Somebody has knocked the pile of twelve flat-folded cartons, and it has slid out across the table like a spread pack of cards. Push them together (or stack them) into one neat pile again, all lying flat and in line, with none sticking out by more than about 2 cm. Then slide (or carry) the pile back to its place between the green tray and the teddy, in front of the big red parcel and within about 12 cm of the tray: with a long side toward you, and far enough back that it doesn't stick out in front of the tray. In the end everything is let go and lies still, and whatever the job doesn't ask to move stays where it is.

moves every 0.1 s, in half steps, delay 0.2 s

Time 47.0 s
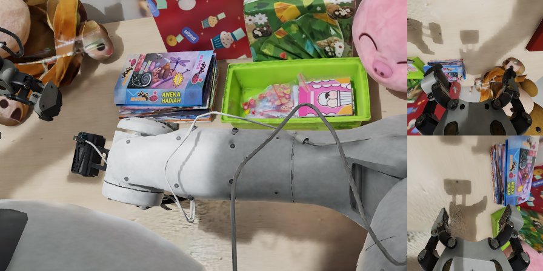C553 R438666364478580556531452582119e528609310 L387637375500600500401500516120e338548319

hold
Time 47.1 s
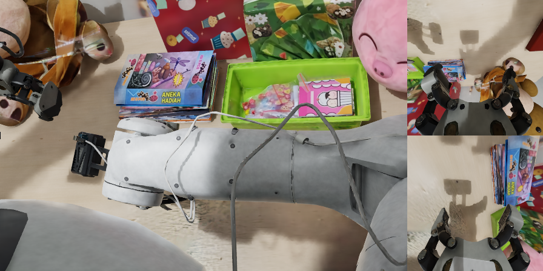C553 R438666364478580556531452582119e528609310 L387637375500600500401500516120e338548319

done
